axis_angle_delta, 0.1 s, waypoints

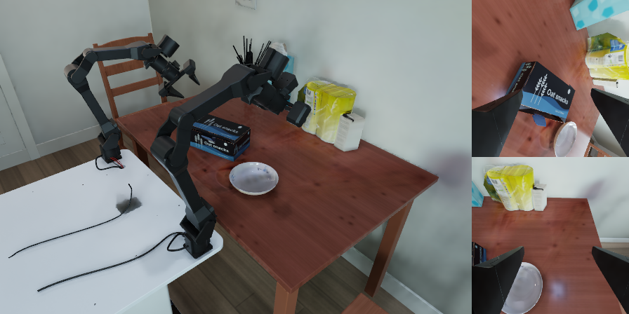R 352 -313 333, 76 -3 -65, -3 -100 1, 86. L 349 230 231, 63 -24 -74, 57 -51 65, 86. Camera -356 -901 808, 53 63 -57, 77 -64 0

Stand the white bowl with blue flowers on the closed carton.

right position: 0.0 0.0 0.1; rotation: -0.29 -0.64 0.71 0.1
left position: 0.4 1.4 1.6; rotation: 0.82 -0.31 -0.49 11.5
